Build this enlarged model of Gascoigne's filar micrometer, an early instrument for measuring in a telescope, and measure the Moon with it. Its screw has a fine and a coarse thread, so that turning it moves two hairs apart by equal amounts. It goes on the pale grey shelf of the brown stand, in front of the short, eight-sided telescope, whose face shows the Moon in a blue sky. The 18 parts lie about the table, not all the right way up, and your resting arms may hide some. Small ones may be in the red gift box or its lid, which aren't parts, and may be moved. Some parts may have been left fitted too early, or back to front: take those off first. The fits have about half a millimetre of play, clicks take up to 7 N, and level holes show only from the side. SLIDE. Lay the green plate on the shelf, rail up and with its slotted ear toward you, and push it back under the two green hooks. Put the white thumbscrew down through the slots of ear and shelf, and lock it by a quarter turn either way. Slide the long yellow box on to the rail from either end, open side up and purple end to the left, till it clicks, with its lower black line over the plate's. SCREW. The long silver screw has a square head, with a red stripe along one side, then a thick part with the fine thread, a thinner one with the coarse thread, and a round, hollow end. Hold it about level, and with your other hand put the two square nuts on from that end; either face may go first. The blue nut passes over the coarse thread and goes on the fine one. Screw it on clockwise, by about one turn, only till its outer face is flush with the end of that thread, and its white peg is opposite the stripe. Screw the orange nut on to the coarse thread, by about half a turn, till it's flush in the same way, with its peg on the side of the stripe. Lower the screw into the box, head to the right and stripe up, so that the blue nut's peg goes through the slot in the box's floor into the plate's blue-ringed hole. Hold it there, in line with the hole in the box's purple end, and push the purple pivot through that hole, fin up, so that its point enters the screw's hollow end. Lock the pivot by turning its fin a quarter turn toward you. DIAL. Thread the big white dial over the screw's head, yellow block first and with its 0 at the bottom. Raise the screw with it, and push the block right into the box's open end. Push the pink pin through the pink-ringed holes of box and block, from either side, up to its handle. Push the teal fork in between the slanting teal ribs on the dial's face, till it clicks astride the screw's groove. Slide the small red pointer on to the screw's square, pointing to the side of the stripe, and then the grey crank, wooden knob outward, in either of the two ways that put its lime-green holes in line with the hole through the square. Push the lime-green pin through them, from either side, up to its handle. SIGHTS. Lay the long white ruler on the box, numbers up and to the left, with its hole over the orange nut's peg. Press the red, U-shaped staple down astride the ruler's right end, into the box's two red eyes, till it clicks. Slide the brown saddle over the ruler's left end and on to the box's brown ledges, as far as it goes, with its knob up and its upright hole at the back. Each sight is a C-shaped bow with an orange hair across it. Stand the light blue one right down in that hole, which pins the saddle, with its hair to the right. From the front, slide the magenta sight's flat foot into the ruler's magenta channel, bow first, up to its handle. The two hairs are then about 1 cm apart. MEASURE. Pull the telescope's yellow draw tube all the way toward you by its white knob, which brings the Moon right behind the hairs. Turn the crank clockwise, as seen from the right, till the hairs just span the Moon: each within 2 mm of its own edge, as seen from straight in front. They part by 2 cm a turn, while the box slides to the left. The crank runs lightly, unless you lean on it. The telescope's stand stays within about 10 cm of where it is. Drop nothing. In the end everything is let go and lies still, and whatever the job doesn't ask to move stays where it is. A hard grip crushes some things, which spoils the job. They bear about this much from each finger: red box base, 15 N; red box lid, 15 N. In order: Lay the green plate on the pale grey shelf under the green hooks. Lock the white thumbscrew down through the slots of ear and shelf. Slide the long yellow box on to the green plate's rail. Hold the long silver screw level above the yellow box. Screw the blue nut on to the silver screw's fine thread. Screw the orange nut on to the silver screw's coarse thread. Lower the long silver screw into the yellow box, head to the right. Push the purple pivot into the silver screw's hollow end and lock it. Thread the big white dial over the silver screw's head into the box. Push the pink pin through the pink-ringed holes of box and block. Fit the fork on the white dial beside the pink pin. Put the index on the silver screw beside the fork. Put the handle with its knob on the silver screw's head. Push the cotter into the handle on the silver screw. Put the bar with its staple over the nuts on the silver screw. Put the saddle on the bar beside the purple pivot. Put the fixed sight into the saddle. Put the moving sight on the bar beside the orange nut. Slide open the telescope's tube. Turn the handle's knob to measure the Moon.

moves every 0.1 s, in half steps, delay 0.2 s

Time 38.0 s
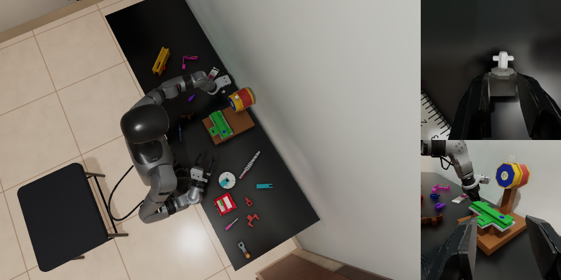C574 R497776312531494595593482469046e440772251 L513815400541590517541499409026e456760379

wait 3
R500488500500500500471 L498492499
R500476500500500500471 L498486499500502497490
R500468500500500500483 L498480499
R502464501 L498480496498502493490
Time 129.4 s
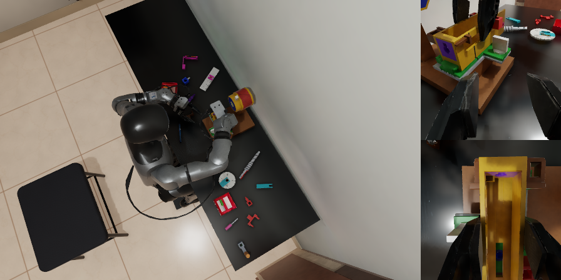C574 R509792354483593533588499547035e507735297 L485790356582524448446500416045e402772367

R505500494
R505500494
R505500494
R505500494
R507500495
R505500497
R504500495
hold
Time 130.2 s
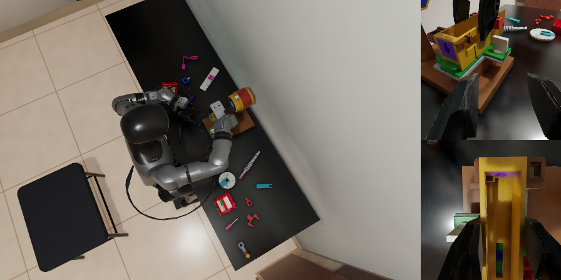C574 R509792353483593534588499547035e507735297 L485790356582524448446500416045e402772367

hold
hold
hold
R499500502500500500514
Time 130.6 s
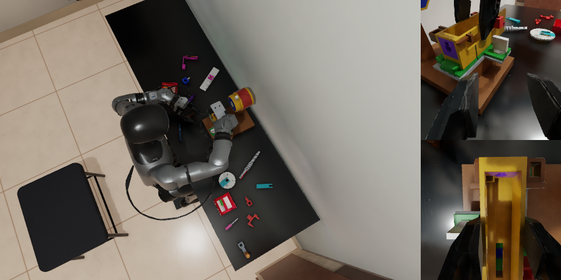C574 R510792353483593533588500547035e507735297 L485790356582524448446500416045e402772367

R499500502500500500510
R499500502500500500508
R498508496
R498508496
R498508496
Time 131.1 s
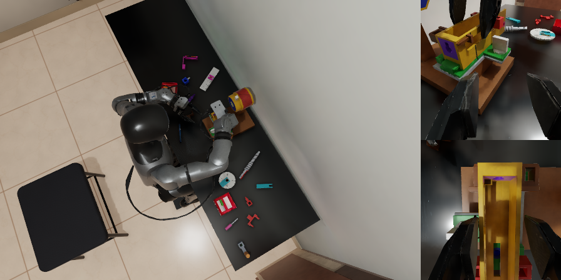C574 R510790354483592534588498547044e507735297 L485790356582524448446500416045e402772367

R498508496
R500506497
hold
hold
hold
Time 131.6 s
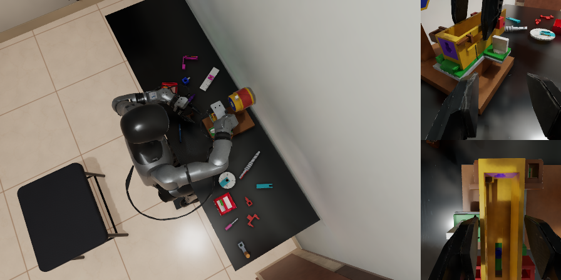C574 R510791353483593534588499547044e507735297 L485790356582524448446500416045e402772367

hold
R500488500
R500476497501502498500
R501466496
R503460497
R498466499
R504476488503508503500
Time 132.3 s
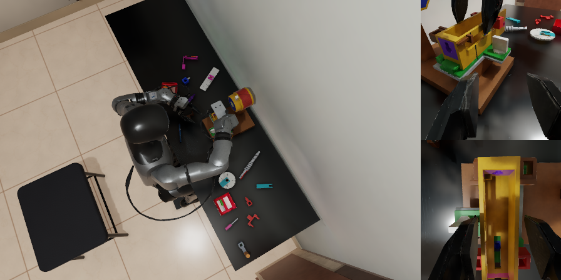C574 R511788352485593534589498546044e507733296 L485790356582524448446500416045e402772367

R509482479506514502500
R513484475509518502500
R511486473507518501500
R505490484506512502500
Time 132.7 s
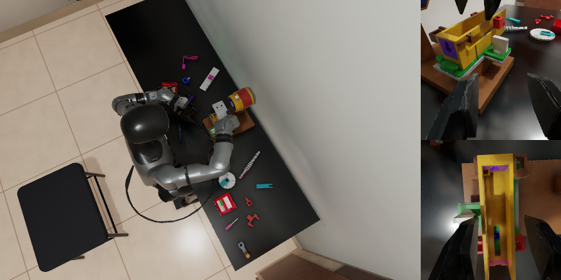C574 R512785350486592536591498541044e508731293 L485790356582524448446500416045e402772367

R505490484506510502500
R509492479507514501500
R513492475507518501500
R511492473507518501500
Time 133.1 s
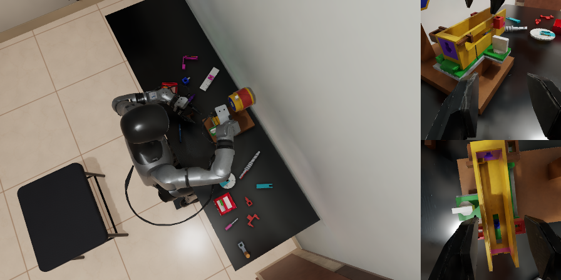C574 R514784346489591540594496534044e509731287 L485790356582524448446500416045e402772367

R508492481507514501500
R511490478507514501500
R509490476509514502500
R511490473509516502500e499514460
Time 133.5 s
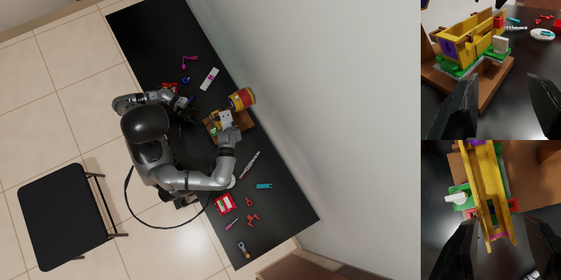C574 R517783341494590544597495524044e509732280 L485790356582524448446500416045e402772367

R510490475509518502500e498516462
R510488482508514499500
R516488480508514496500
R513494477508514499500
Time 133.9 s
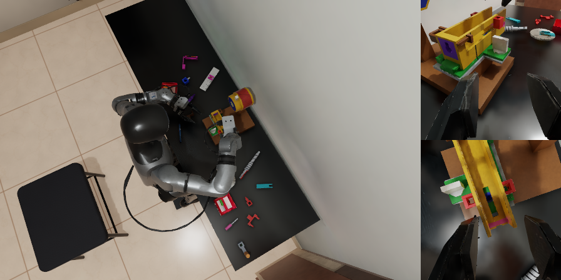C574 R519783336498588548599495513044e509734274 L485790356582524448446500416045e402772367

R514496473510518500500
R515494476510518500500
R510492482508514499500
R510496482508512499500
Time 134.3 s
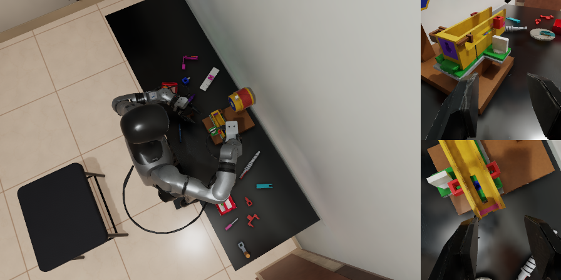C574 R523783331504586551600494503044e508735268 L485790356582524448446500416045e402772367

R511502480510514500500
R513504477510516500500
R513502477510516500500
R514502480508514499500
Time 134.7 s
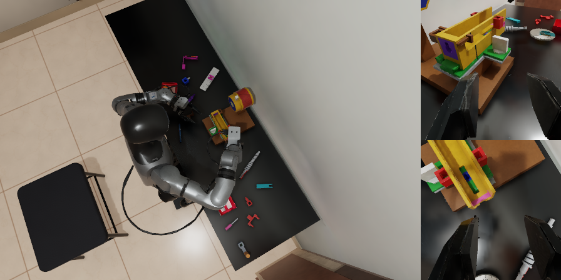C574 R525784327509584553600493493044e506736263 L485790356582524448446500416045e402772367

R512504482508514499500
R512508482508514499500
R512510479508514499500
R514510480508514499500
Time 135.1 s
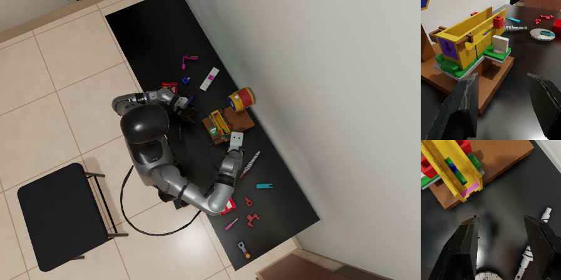C574 R527786323514582555599494484044e504737259 L485790356582524448446500416045e402772367

R514510480510514498500
R511506486508512499500
R511506486508512499500
R513508484508512499500
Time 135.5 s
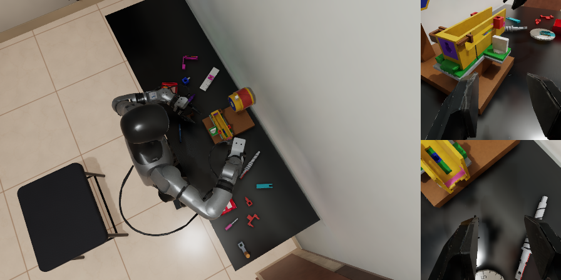C574 R530790318520580557596494474044e502738255 L485790356582524448446500416045e402772367

R515514479508514499500
R516514480508514499500
R518512478507514498500
R519512477507514498500
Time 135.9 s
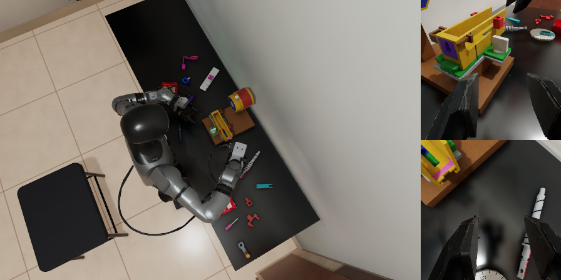C574 R531792316523578558595496469044e500739252 L485790356582524448446500416045e402772367

R519512477507514498500e487516484
R519514477507516498500e486518486
R521510481507514495500
R520508485507512495500
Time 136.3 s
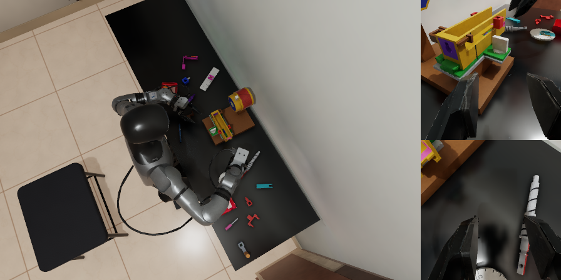C574 R533796311527577558592498460044e498741250 L485790356582524448446500416045e402772367

R517510483507512495500
R514512483505512497500
R511508486505510497500
R513508487504508498500
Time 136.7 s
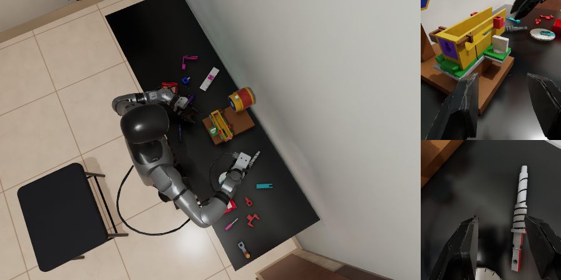C574 R536799308533574558588498453044e496744248 L485790356582524448446500416045e402772367

R510508488504508498500
R510508488504508498500
R506508489504506498500
R508506491504506498500
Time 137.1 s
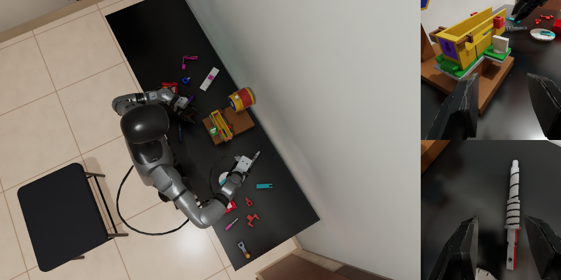C574 R538801305537573558586498448044e495745248 L485790356582524448446500416045e402772367

R508504491503506500500
R505504491
R505504491503504500500
R504506493503504500500
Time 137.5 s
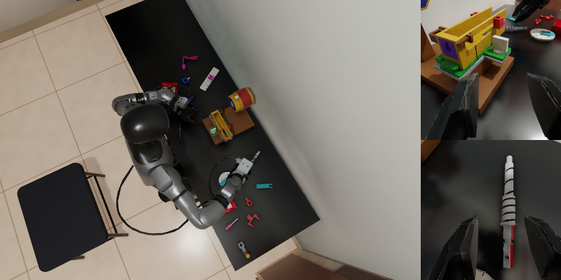C574 R539803304539572558584498445044e494746247 L485790356582524448446500416045e402772367

R504504493503504500500
R504504493501504498500
R504504493501504498500
R504504493503504500500
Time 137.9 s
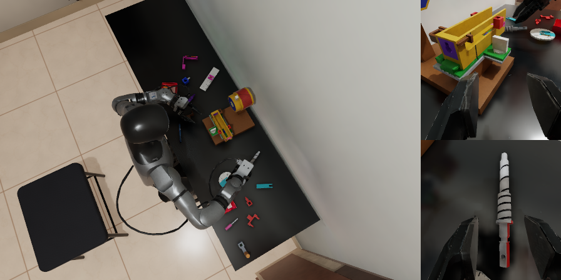C574 R540804302541571557582499443044e494746247 L485790356582524448446500416045e402772367

R504506493503506500500
R505506491
R504504493503504500500
R504504493
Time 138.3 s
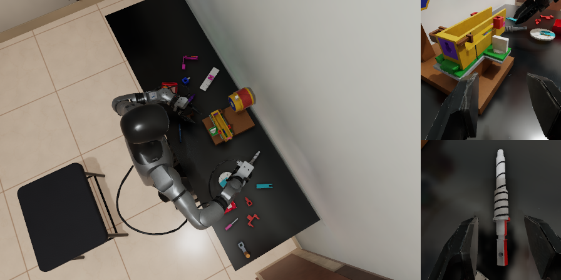C574 R540805301542571557581500441044e494747247 L485790356582524448446500416045e402772367

R501502496
hold
hold
hold
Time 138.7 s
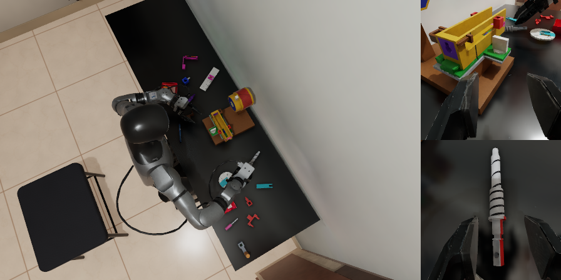C574 R541806300543570557580499440044e493748247 L485790356582524448446500416045e402772367

hold
hold
hold
hold
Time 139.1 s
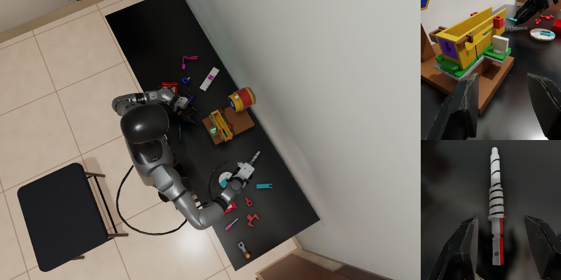C574 R541806300543570557580500440044e493748247 L485790356582524448446500416045e402772367

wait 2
R506506505498502499488
R510512513498502499488
R513516516497502500493
R510518513
R510518510
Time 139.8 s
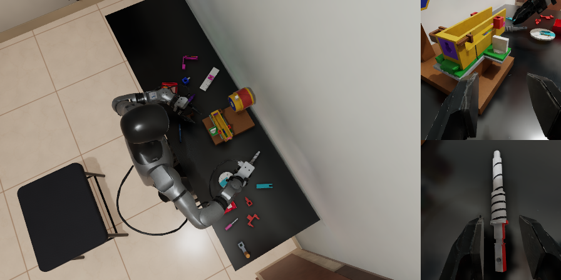C574 R542806302543569557580500440033e494749247 L485790356582524448446500416045e402772367

R507516511
R508516509497500500500
R508514509
R507512511
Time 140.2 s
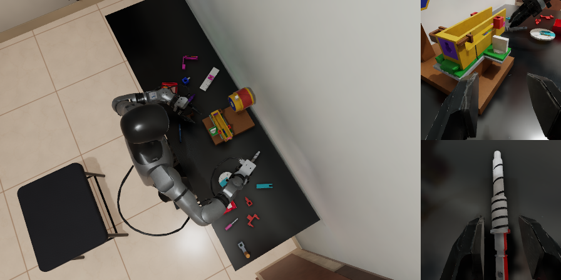C574 R543809304544570556580499439033e495752250 L485790356582524448446500416045e402772367

R505510509
R504510508
R504510508
R504510508
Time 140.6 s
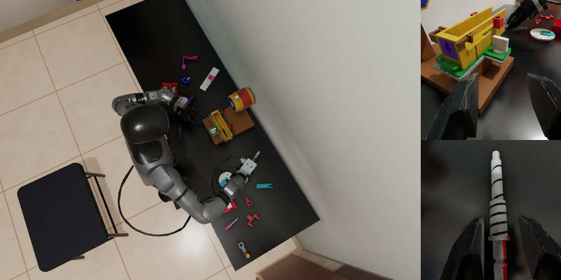C574 R545810305544570556579498439033e496753252 L485790356582524448446500416045e402772367

R504510511
R504508511
R504508511
R504508508
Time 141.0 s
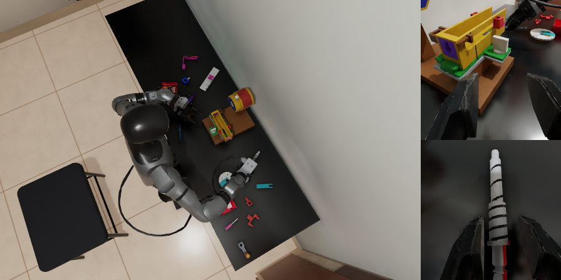C574 R545812306544571555579498439033e497754253 L485790356582524448446500416045e402772367

R502508510
R504508511
R503506513
R502506510
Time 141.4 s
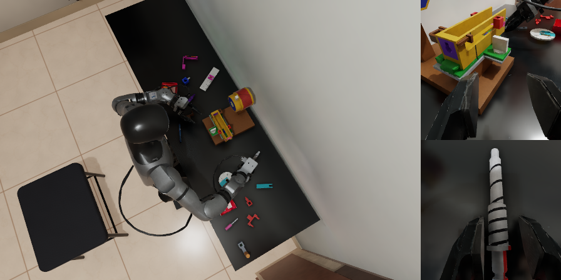C574 R546813307544571555579498439033e497755254 L485790356582524448446500416045e402772367

R501502508
R501502508
R499500507
R499500507
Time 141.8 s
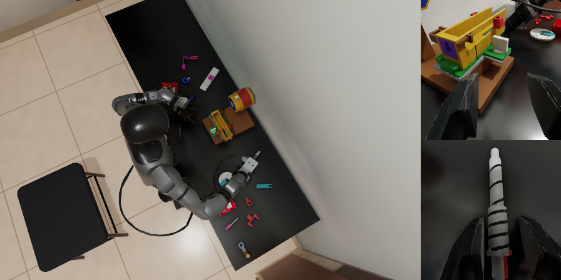C574 R547814307544571555579498439033e497756255 L485790356582524448446500416045e402772367

R499498507
R499500507
R498500506
hold
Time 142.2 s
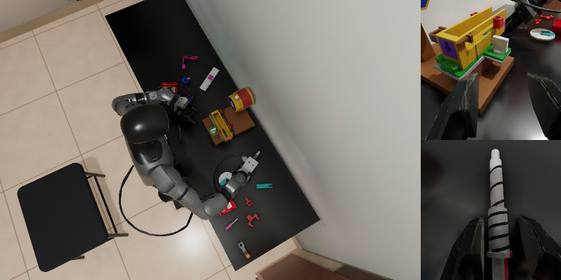C574 R547814308544571555579498439033e497756255 L485790356582524448446500416045e402772367

hold
R500500503498498499467
R499500502500498500467
R500500500500500500481
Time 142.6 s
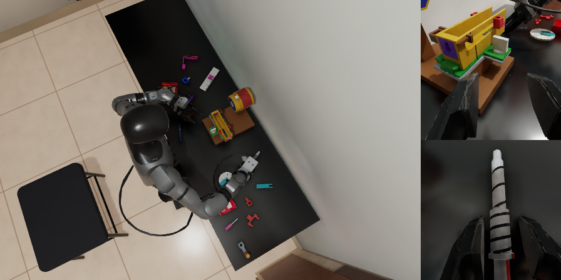C574 R547814308544571555579498439026e498756256 L485790356582524448446500416045e402772367

R501500498500500500482
R501500498500500500483
R501500498500500500482
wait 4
R500492500 L493490496501502498482
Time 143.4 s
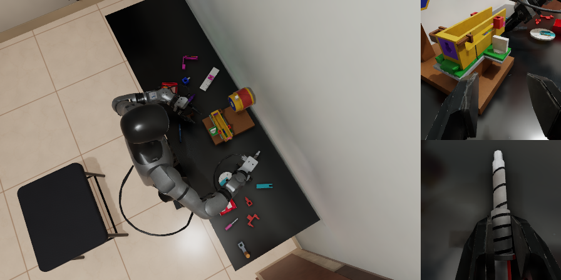C574 R547814308544571556580498440018e498756256 L485790356582524448446500416045e402772367

R498484499 L488480493501504498482
R498476499 L483470489504504498489
R502470501 L483466489503506497500
R500470503 L483466489503506497500
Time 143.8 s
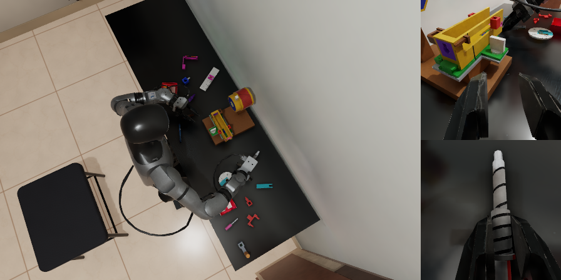C574 R546813308543571555580498441018e498755255 L484789356581525447445501416029e401771368

R499470504 L485466490503506497500
R500470503 L483466489503506497500
R502478504 L491476492
R496474507504500501490 L491478492503504497500
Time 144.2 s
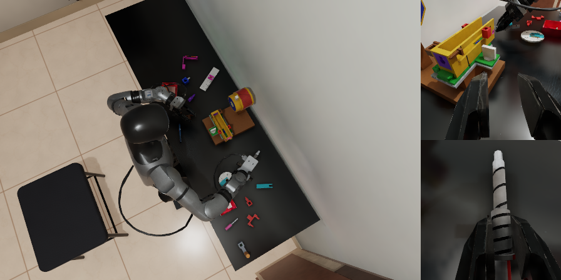C574 R546809308543572555580498441018e498753254 L481784354579526445442504419028e398767368

R492470509503498503490 L488476493504504498500
R487464510505496504490 L485472490504506498500
R486464511505494504490 L485470490504508498500
R484464513505494504490 L485470490504508498500
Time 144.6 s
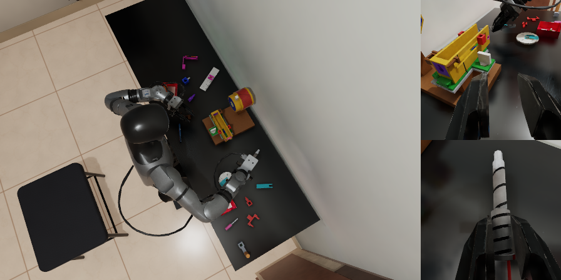C574 R545806308542572556581499441018e498751253 L479780352578526443440507420028e397765368

R487466513505496504490 L485472490504508498500
R484466513505496504490 L489478494504508498500
R481468513505494504490 L494486495504508498500
R480468515506492505490 L495490496504508498500
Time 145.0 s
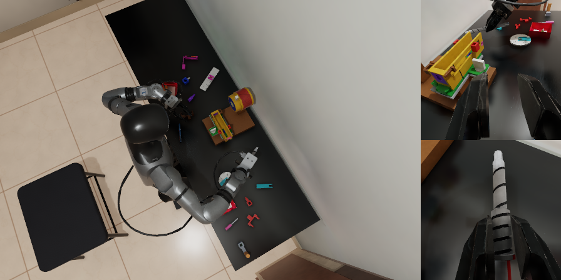C574 R542801310539572558583501444018e498747251 L476776351576527440436510424028e395762369

R479468516505492507490 L495490496505508497500
R477468515505492507490 L495490496505508497500e500482510
R477468515505492507490 L495490496505508497500e500480513
R477468515506492505490 L495490496504506498500
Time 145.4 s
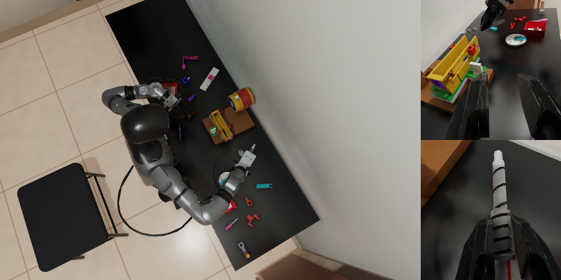C574 R539796312534572561585504448018e498745250 L476774350573529438432514428028e395760370

R486476511505496504490 L499492502
R484476510505496504490 L502496501503504497500
R483474512503494505490 L501496498503508497500
R480468515505494507490 L500500500505508497500
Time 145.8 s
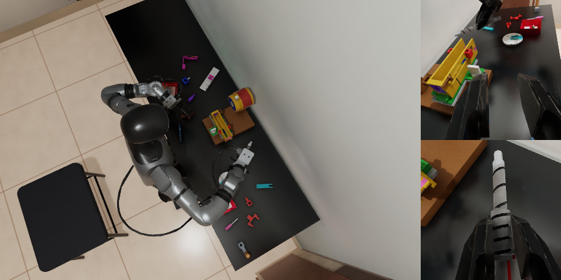C574 R536792313530572563587507451018e498742250 L475773349571530436430517431028e395758372

R477468515505492507490e497496497 L499504502506508499500
R476470514505492507490 L502504501508508499500
R477468515506492505490 L502504501508508499500
R475470515506492508490 L502504501507508498500
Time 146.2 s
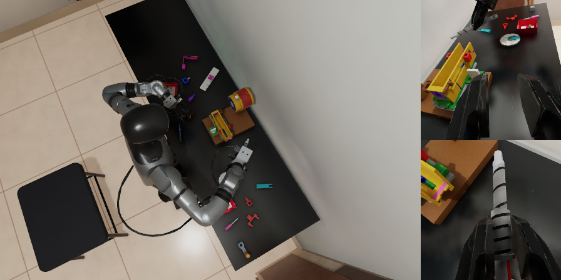C574 R533788315525572565589510455018e498741250 L475772348568530433427521436028e397758373

R484476510505496504490 L500504503503506500500e507488511
R483476512505494504490 L500504503504506501500e507486513
R479478514505492507490 L502502501506506499500
R477474515505492507490 L504498501505506497500
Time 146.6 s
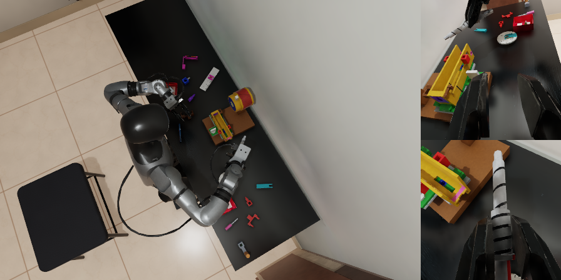C574 R529785317520571567590514459018e497740249 L475773348564533431423525441028e398758375

R475474515505492507490 L502500501505508497500
R473472514505492507490 L500504503507510498500
R473472514506492508490 L500504503508510499500
R477478512505492507490 L503504503506506499500
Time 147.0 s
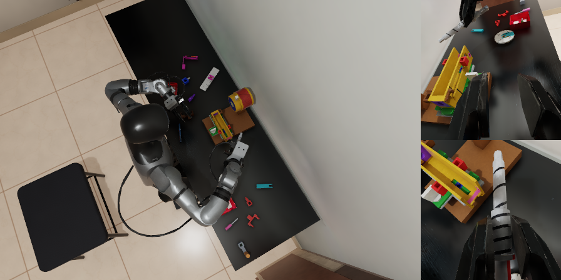C574 R525781319514570570592517464018e498739250 L476772348561534428421529447028e400756377

R476482514505492507490 L503504503506506499500
R473484514505490507490 L503502503507508498500
R468484518505490509490 L500502503510510498500
R466484519507488511490 L500504503510510498500
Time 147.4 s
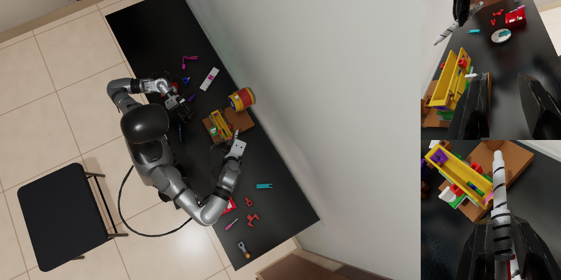C574 R522778321509570571593520468018e498738250 L476772347558536427419532452028e402756378

R465484521507488511490 L503504503510510498500
R469488519506490508490e505516507 L503504503508508499500
R468492520506490508490e505520507 L503504503508508499500
R468494520508490509490 L502504504508510499500
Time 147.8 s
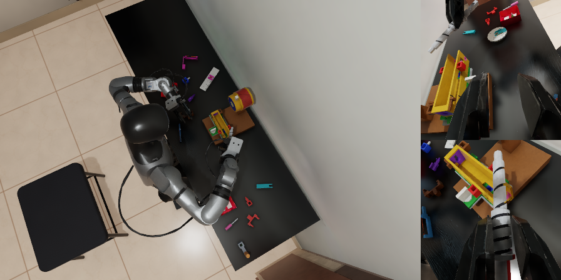C574 R517777324502568573593525474018e499738251 L476772347553539425416537460028e404756380

R468496518505488509490 L503502503510510498500
R465500518507488511490 L502502504510510498500
R464502519506488512490 L502502501510510498500
R466500519505488509490 L502502504507508498500
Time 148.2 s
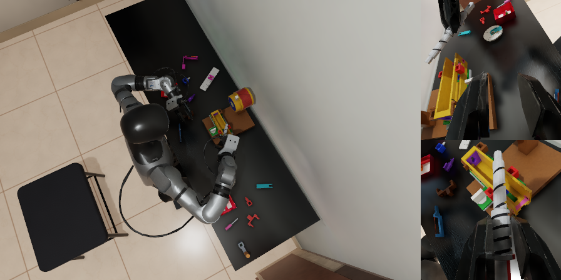C574 R512776327495566575594530481018e499741252 L476773347549542424414540467028e406756381

R466504516505488509490 L506506505507508498500
R466506516505488509490 L511506509507508498500
R466510516505488509490 L514508509508508499500
R468512518505488509490e503530513 L511508509508508499500
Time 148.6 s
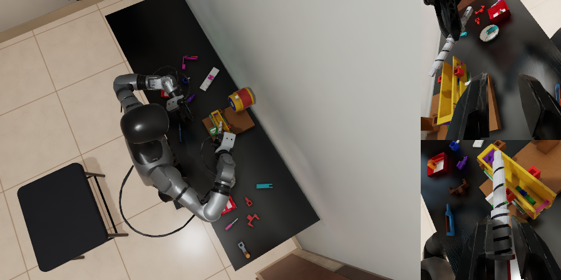C574 R507777329486564576593535488018e500743253 L477773346545545423413543475028e409755383

R469512516505488509490e503532513 L511510509508508499500
R470508514505490507490 L511508509507506498500
R478506511503492505490 L511508509506506499500
R477506512503492505490 L515508510506504499500
